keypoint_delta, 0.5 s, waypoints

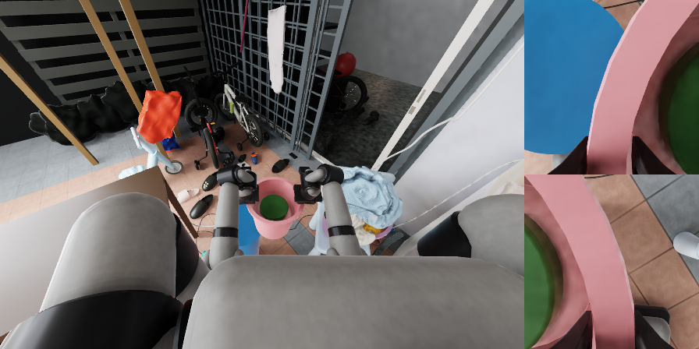R 160 598 420, -12 95 28, 99 10 5, 20. L -51 597 420, 12 95 30, 99 -12 -3, 20. Base. Camera 1321, 0 73 69, 100 0 0

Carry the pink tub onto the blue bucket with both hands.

R375503537505501490465497495 L380501491463504507504498498 B500500500
